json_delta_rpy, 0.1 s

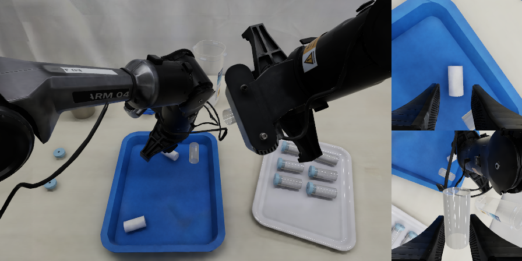R 292 -89 258, 48 34 -81, 71 39 58, 22. L 395 43 72, 30 21 -93, 79 -60 12, 31. Camera 19 -16 506, 68 0 -73, 1 -100 1

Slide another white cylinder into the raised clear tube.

{"right": {"position": {"x": -0.2, "y": -1.1, "z": 1.4}, "rotation": {"roll": -0.3, "pitch": -0.3, "yaw": 0.7}, "grip": 0.00}, "left": {"position": {"x": -0.1, "y": -2.9, "z": -2.0}, "rotation": {"roll": 0.1, "pitch": -0.1, "yaw": 0.3}}}
